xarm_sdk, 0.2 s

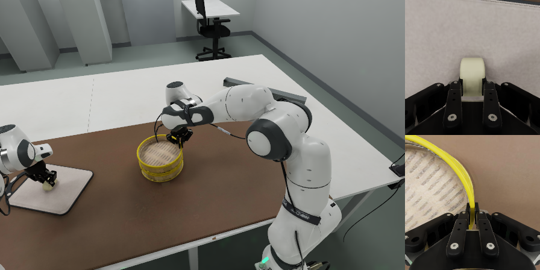R 567 -126 107, 0 0 -100, 7 -100 0, 10. L 567 509 28, 0 -1 -100, -35 -94 1, 28. Camera -213 -11 897, 71 -21 -68, -28 -96 0
right.set_servo_cartesian([567.2, -126.3, 107.3, 179.9, -0.2, 3.9])
right.set_gripper_position(99)
left.set_servo_cartesian([567.3, 509.5, 27.8, 179.7, -0.1, -20.7])
left.set_gripper_position(274)

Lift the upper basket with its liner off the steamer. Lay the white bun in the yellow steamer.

right.set_servo_cartesian([565.9, -128.4, 131.9, 179.9, -0.2, 3.9])
right.set_gripper_position(0)
left.set_servo_cartesian([570.0, 509.3, 28.5, 179.7, 0.0, -20.3])
left.set_gripper_position(280)
